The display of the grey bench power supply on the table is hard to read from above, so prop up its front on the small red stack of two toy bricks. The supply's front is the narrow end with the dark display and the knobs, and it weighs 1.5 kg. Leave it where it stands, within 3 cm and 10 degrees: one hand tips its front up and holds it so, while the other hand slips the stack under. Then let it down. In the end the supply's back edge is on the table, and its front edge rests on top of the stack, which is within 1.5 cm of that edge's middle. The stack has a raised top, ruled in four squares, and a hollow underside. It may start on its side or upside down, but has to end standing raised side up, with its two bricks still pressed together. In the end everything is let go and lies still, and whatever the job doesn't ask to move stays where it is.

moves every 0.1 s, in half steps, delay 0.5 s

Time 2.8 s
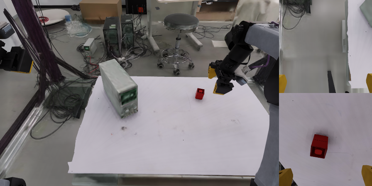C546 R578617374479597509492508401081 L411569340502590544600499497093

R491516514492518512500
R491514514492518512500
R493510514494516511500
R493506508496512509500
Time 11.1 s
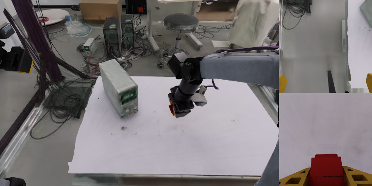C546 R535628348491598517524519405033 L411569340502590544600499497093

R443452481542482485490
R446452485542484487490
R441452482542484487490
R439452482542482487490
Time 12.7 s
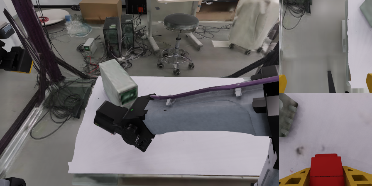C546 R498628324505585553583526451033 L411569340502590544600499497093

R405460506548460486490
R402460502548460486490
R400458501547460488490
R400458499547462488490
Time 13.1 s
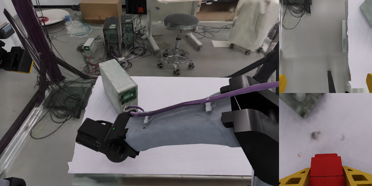C546 R488630322502577564595519474033 L411569340502590544600499497093

R402456498545464490490
R421452502538474496490
R442464504533484503490
R455472508528492508490
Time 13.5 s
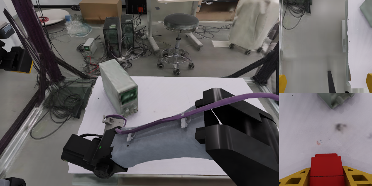C546 R477633320495569572600509499032 L411569340502590544600499497093

R461482508525496511490
R468488505523498512490
R472486502521500512490
R476482501519500512490
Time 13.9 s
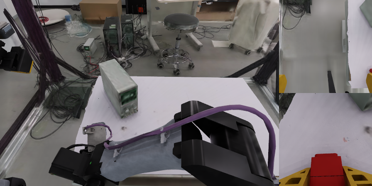C546 R468635318487562577598497519032 L411569340502590544600499497093

R482486500519502510490
R483490497518502508490
R485496497518500506490
R487498497515500505490
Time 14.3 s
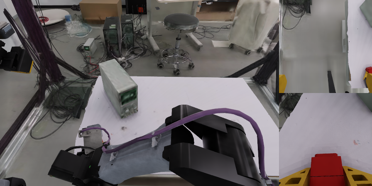C546 R464637319484560579597495523032 L411569340502590544600499497093

R489498494513500505490
R492498493511500504490
R494496493511500504490
R496496493511500502490
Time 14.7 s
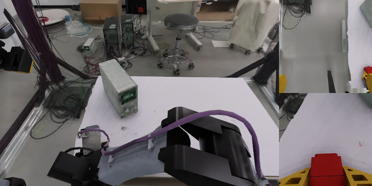C546 R463637320483557580597497523032 L411569340502590544600499497093

R496498493509500502490
R496498493509500502490
R496498493509500502490
R496498493509500504490
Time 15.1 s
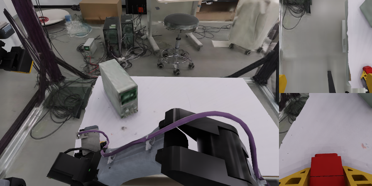C546 R462638320482555581597497523032 L411569340502590544600499497093

R496498493509500502490
R496498493509500502490
R496498493509500502490
R496496493509500502490
R496496493509500502490
R496498493509500502540 L500500500500500500487
R496496493509500502540 L500500500500500500487
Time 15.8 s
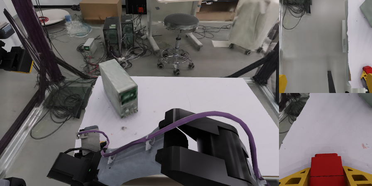C546 R462638320482555581597498523032 L411569340502590544600499497093

R496496493509500502540 L500500500500500500493
R494492493509502504523
R494490493509502504519
R494488493509502504508
R492486491509502506500
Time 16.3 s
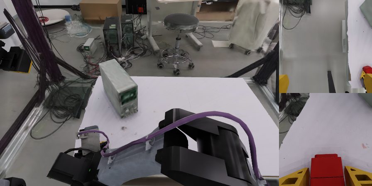C546 R462638320482555581597497523054 L411569340502590544600499497084

R492486493509502506500
R492486493509502506500
R492486493509502506500
R492484493509502506500
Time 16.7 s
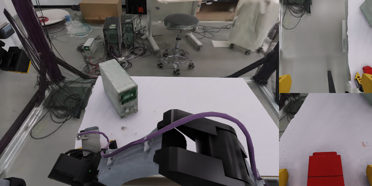C546 R462639320482555581597496523092 L411569340502590544600499497081

R492454493509502506500
R495424495509502506500
R495400497509502506500
R508376510510500508500
R519358521509496512500
R525354530509494514500
R543374538506490511500 L519522492494498499500
R555398546503490505500 L537542484487494499500
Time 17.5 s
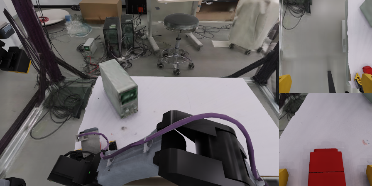C546 R463639319483556581597494524092 L411569340502590544600499497081

R555412546503488505500 L550558477484490499500
R546406545504486509500 L551554471484486499500
R542398542505484513500 L545548472488482501500
R540394543505484515500 L541546473490480502500
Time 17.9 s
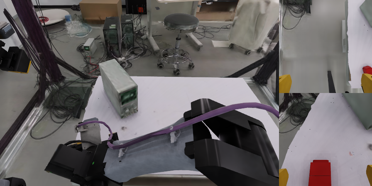C546 R465625320480555581596495527092 L411569340502590544600499497081

R542394542506484517500 L541550473488478502500
R542396542505482515500 L544552474488478502500
R543400540505482515500 L542550475488478501500
R543402540505482513500 L542552475486478501500
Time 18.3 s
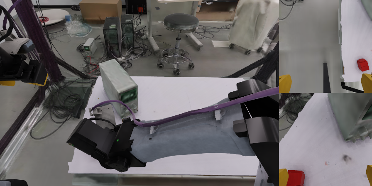C546 R477618327479559578594492532092 L421580337504594533600497496081

R549406537504480509500 L542554477486476501500
R550412532504480507500 L542558477484478503500
R531430542504482507500 L544564476482478504500
R509446551506484507500 L546568478480478504500
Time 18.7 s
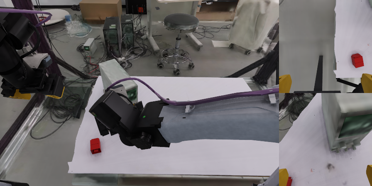C546 R485608334473560575593494537092 L430589332503597523600497500081

R490456559508486509500 L544566478480480502500
R479452545510488510500 L546566478480480502500
R478452529510492510500 L548566476480480502500
R479448515513494514500 L548564474480482500500
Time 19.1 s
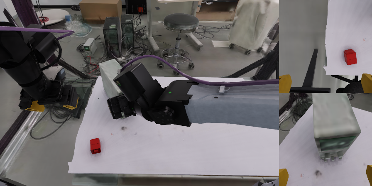C546 R494599341468561572590497543092 L439597328503599516600496506081

R481442514513496514500 L534548478484484499500
R483444516513498514500 L526540480484484499500
R485444515513498514500 L524534481486486501500
R485444515513500514500 L524536477484490501500
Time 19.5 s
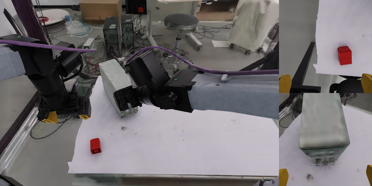C546 R496600348466564569588496547092 L447607325501600507599498512081

R485444515513500514500 L519534474484492501500
R485444515513500514500 L513530477486492501500
R485446515513500514500 L512526477486492503500
R487446515513500514500 L510524479486492503500
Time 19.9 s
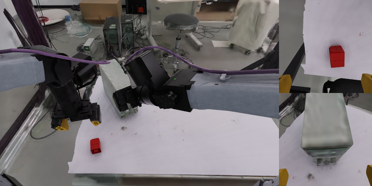C546 R495600348465564568587496549092 L453614324501600501599498517081

R487446515513500514500 L508524478486494503500
R487446515513500514500 L508524478486494503500
R487446515513500514500 L505522476487494505500
R487446515513500514500 L502518479489496504500
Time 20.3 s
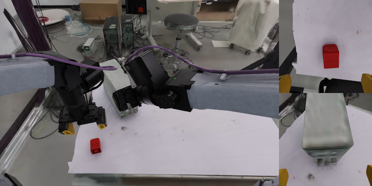C546 R495600348464564568587496549092 L457618322502600498598498519081

R487448515513500514500 L498514480489496504500
R490456512511500512500 L494512481491496504500
R494466509508500510500 L492510481491496506500
R495472507508500509500 L492510481489496506500
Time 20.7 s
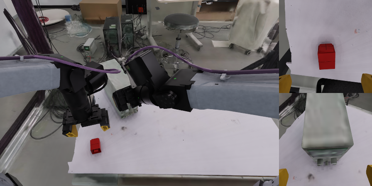C546 R495600348464564568587496549092 L459620322503600496598498521081

R495472507508502509500 L492510481489498506500
R497472507508502509500 L492510481491498506500
R497472507508502507500 L492508481491498506500
R497472507508502507500 L492508481491498506500
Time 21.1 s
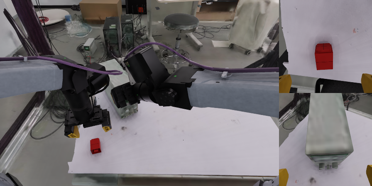C546 R494597349463562569587497549092 L460621322504600495598498522081

R497474507508502507500 L492508481491498506500
R497474507508502507500 L492508481491498506500
R497474507508502507500 L492508481491498506500
R497474507508502507500 L492508483491498506500
R497474507506502507500 L490508484491498504500
R497474507506502507500 L491504486493498504500
R499476506506502507500 L491502488493498504500
R499480504505502505500 L492500490495498503500
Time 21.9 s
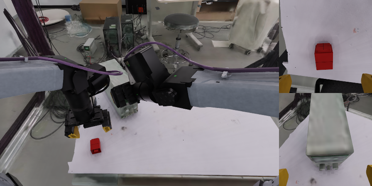C546 R494597349462561569587498549092 L460621321503600495598498522081

R501482504505502505500 L492500490495500503500
R501482504505502505500 L492500490495500503500
R501482504505502505500 L492500490495500503500
R501482504505502505500 L492500490495500503500
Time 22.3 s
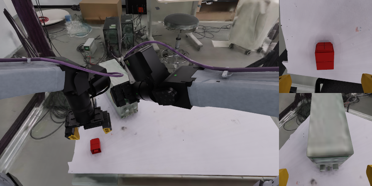C546 R493596349462561570587498549092 L460622321503600494597499522081

R501482504505502505500 L492500490495500503500
R501484504505502505500 L494500489495500503500
R503486503 L494500491
R502488502 L497502495
R504490501
R506492501
R506492501
R506492501
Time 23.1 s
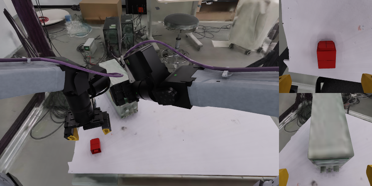C546 R493595349461559570587498549092 L459622320502600492597500523081

R506492499
R506492499
R506492499
R506492499
R506492499
R504494501
R504500501
R504504501
R504504501
R504504501
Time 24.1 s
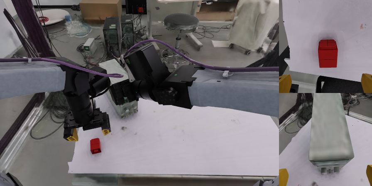C546 R493594350461558571587499549092 L459622319501600491597501523081

R504504501
R504504501
R504504501
R504504501
R502504502
R502506500
R502504500
R502506500
R502506500
R502506500
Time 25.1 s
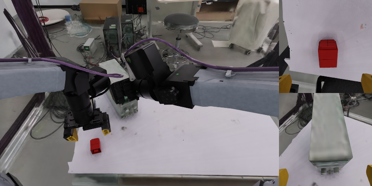C546 R493593350461558571587499549092 L459622319501600491597501523081

R502506500
R502504500
R502506500
R502504500
R502506500
R500504500
R502506500
R500504500
R500504500
R500504500
R500504500
R502506500
R500506500
R500506500
R500504498
R500504498
R500504500
R500504500
R500504500
R500504500
R500504498 L502524500491498498500
R500504500 L504544499485498495500
R500504498 L508556498480498494500
L509540504488498492500
L515530511494502489500
L515522513498502488500
L511526514496502489500
L508526510496502491500
